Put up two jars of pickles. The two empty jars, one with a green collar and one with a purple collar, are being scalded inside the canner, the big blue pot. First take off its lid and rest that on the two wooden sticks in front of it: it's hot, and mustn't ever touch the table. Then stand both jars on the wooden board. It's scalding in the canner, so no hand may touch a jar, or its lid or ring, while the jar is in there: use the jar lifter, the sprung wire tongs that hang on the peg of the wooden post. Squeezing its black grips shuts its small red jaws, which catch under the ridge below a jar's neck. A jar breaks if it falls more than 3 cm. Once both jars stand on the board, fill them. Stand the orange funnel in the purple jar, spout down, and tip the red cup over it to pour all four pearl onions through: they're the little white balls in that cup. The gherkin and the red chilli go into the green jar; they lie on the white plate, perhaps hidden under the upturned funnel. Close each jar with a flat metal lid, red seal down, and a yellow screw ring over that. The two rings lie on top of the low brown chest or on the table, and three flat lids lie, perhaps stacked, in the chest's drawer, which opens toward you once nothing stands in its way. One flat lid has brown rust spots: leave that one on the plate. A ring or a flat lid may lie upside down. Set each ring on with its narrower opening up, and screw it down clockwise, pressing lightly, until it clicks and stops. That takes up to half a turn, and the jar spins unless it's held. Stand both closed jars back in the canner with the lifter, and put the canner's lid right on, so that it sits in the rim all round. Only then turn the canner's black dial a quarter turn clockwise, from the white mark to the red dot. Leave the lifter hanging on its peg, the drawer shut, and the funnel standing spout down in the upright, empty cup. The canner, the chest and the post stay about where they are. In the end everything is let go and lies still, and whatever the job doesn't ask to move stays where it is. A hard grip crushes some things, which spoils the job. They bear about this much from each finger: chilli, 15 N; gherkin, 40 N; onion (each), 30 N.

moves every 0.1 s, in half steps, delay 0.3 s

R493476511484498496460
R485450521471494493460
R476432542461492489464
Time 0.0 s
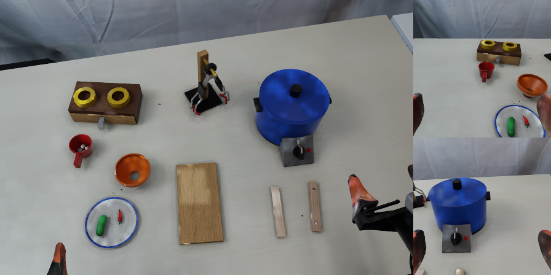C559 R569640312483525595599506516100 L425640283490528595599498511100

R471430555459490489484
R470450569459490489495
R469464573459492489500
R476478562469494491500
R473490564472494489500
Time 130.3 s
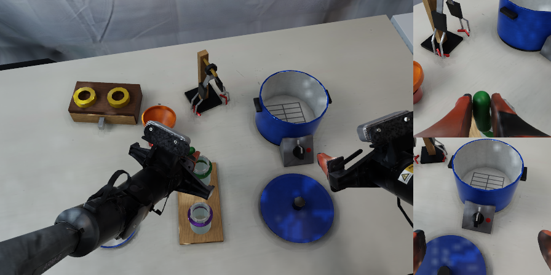C559 R557639324473564572594501534099 L488656335541557572586503449014

L504510501506500493500
L500512498503498495500
L498512498
L500508498
L498508500
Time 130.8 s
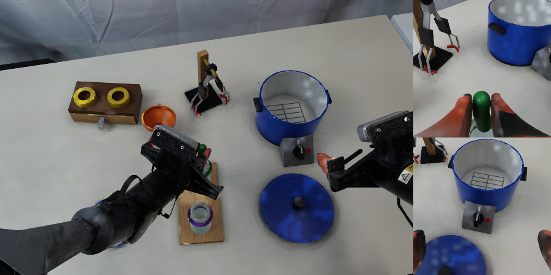C559 R557639324473564572594501534099 L493657336547548574584501446014

L498508500
L498508502
L500506500
L500502502
hold
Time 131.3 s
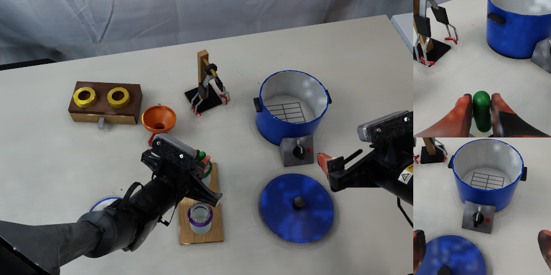C559 R557639324473564572594501534099 L493661335547548574584501446014

L499494504
L501492504
L501492506
L501492506
L499490506
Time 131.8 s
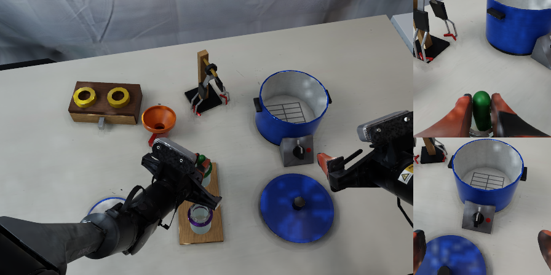C559 R557639324473564572594501534099 L493663334547547574584501446014

L501490506
L499494504
L499494504
L500496502
L500496502
hold
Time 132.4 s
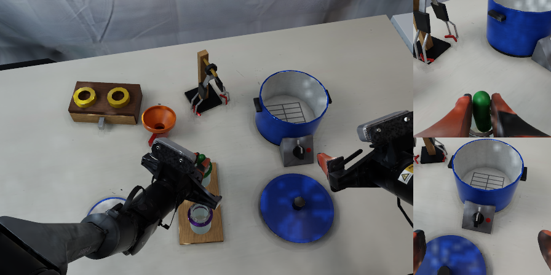C559 R557639324473564572594501534099 L493662334547547575585500447014

L502498500500500500514
L502498500500500500507
hold
hold
hold
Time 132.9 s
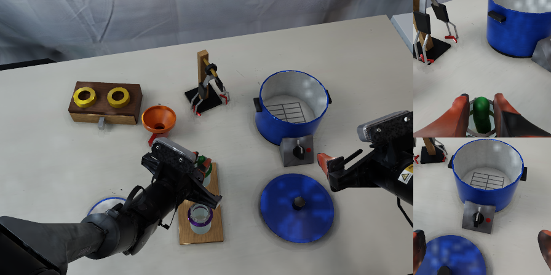C559 R557639324473564572594501534099 L493662334547546575585500447022

hold
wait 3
L487482487496498501500
L472464471491496502500
L459478464476490505500
L449508464463484510500
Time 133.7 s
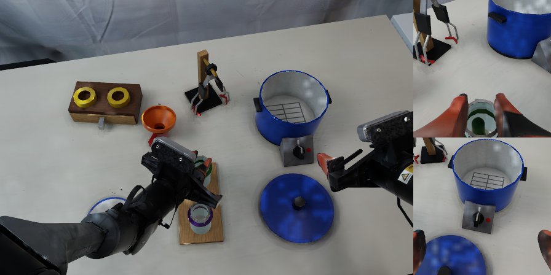C559 R557639324473564572594501534099 L493662334547546575585500447022

L444532467452480512500
L442536468450480511500
L445530471453478510500
L447526474454480512500
L447526474454480512500
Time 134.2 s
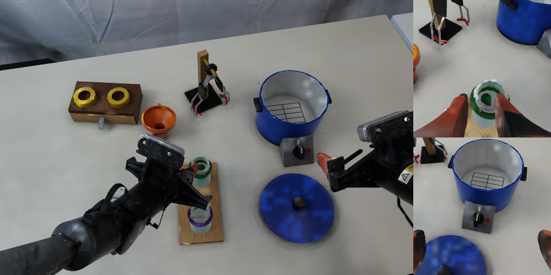C559 R557639324473564572594501534099 L485659329538561569589495455022

L445524471454482512500
L447524470453484510500
L450524466453482508500
L448524468453482510500
L446528467452480512500
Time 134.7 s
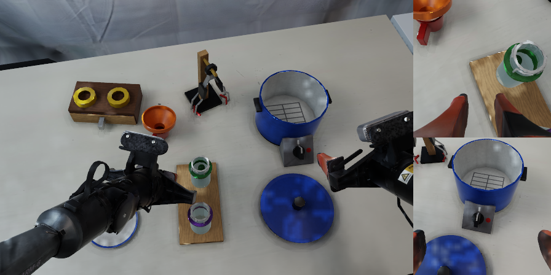C559 R557639324473564572594501534099 L474664324524582552595491471022

L444532467452480514500
L442534464452480514500
L442534464450480513500
L442532464450480513500
L442532464450482513500
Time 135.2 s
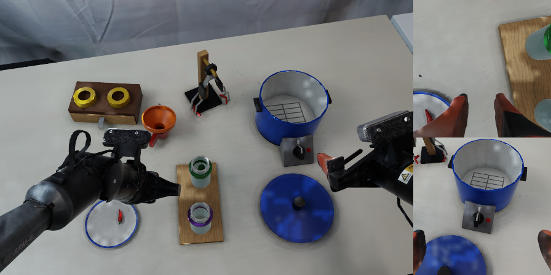C559 R557639324473564572594501534099 L465667319514595528599490487022

L446530465452482514500
L460524470464488512500
L469526474474492508500
L476530480480494508500
L479532485484494507500
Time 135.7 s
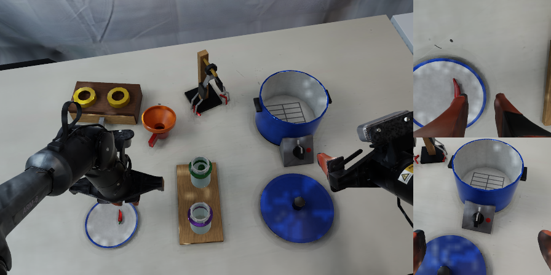C559 R557639324473564572594501534099 L455672314505600500600495503022

L483528486487496505500
L483526486487496505500
L483524486487498505500
L483526486487498505500
L485524486488498506500
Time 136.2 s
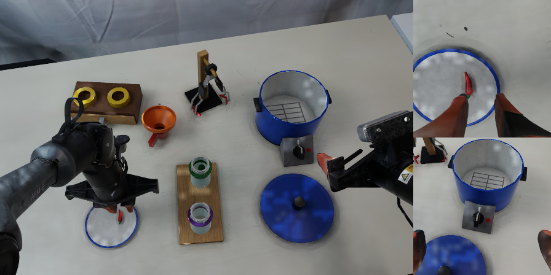C559 R557639324473564572594501534099 L452676312503600491600498507022

L486518489491498504500
L488512489493498505500
L490510490493498503500
L490510490493500503500
L490508490493500503500
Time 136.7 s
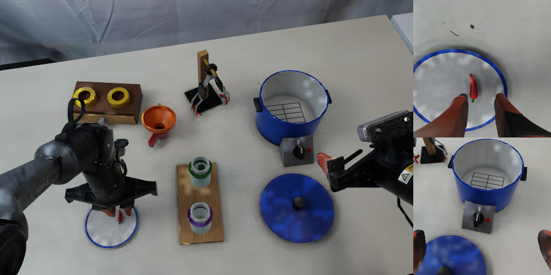C559 R557639324473564572594501534099 L451679311502599488600499508022

L490508490493500503500
L492506492495500503500
L495506493
L497504495
hold
hold
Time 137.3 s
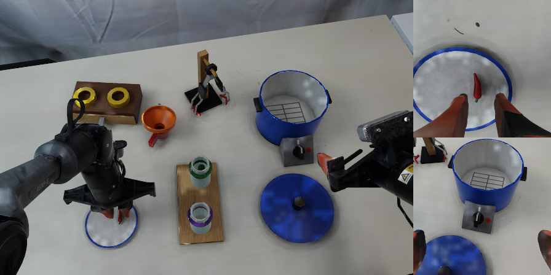C559 R557639324473564572594501534099 L450680311501599486600500509022

hold
L498510498
L497516497498498500500
L497520497
L498518502500496500500
L499518504
L501520506
L501520506
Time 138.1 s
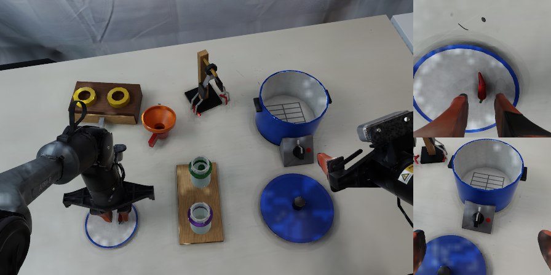C559 R557639324473564572594501534099 L449682309500598483600501509022

L500514508
L500508508
L502504509
L501504506
L501502506
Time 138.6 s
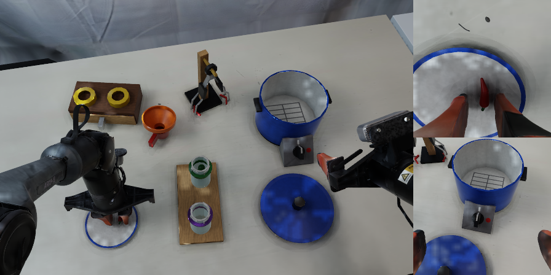C559 R557639324473564572594501534099 L449685309500598482599502510022

L501502506
L501500504
hold
hold
hold
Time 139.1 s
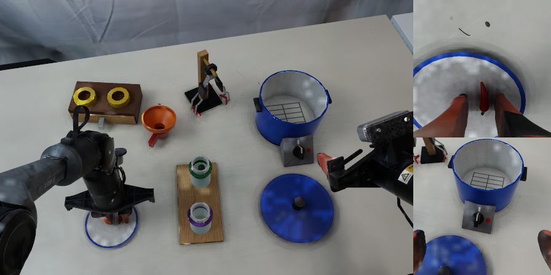C559 R557639324473564572594501534099 L449685309500599483599502510022

L502500500500500500487
L502500500500500500487
L502500500500500500494
hold
hold
